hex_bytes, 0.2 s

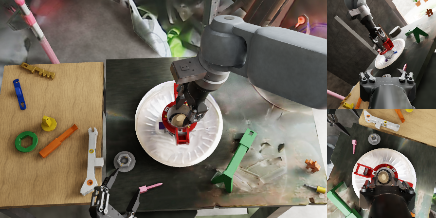R 43 894 413, -26 96 -5, -33 -4 94, 46. L -81 889 247, 37 25 89, 59 68 -44, 76. Camera 959, 0 90 44, 100 0 0

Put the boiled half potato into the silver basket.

8088097FC80080080090F80080080080080080041B
